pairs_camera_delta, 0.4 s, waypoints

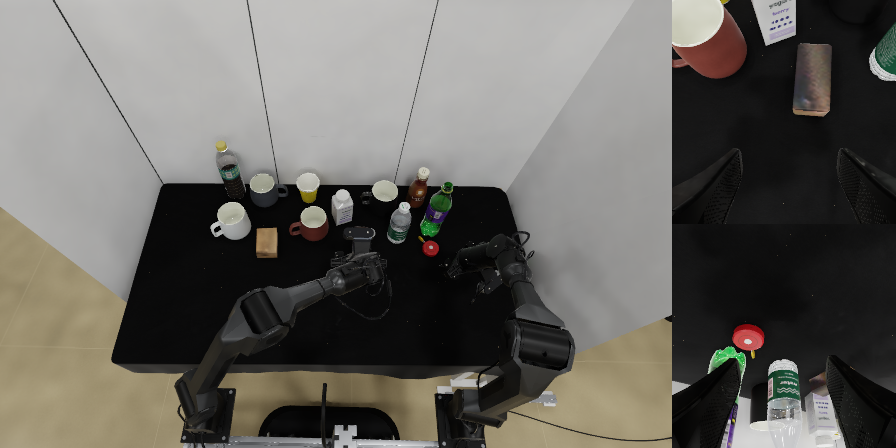R 314 107 1031, -28 21 94, -79 50 -35, 64. L 52 100 1046, -9 1 100, 100 2 9, 73. Camera 1064, 2 -52 -85

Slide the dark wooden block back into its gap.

R: position x=+0 y=+0 z=+0 grip=+1 | L: position x=+5 y=+2 z=-28 rotation rx=+1.4 ry=+2.4 rz=-0.9 grip=+1
